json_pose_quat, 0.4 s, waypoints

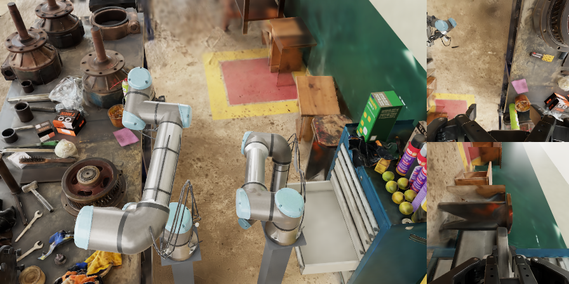R 455 -390 280, 56 -83 0, 0 0 100, 21. L 377 282 1094, 47 0 -88, -2 100 -1, 88. Camera -790 202 2138, 67 -10 -73, -15 -99 0
{"right": {"position": [0.455, -0.390, 0.280], "rotation": [0.677, 0.676, 0.206, 0.206], "gripper": 0.021}, "left": {"position": [0.377, 0.282, 1.094], "rotation": [0.243, -0.012, 0.970, -0.004], "gripper": 0.088}}

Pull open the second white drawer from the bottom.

{"right": {"position": [0.455, -0.389, 0.280], "gripper": 0.006}}
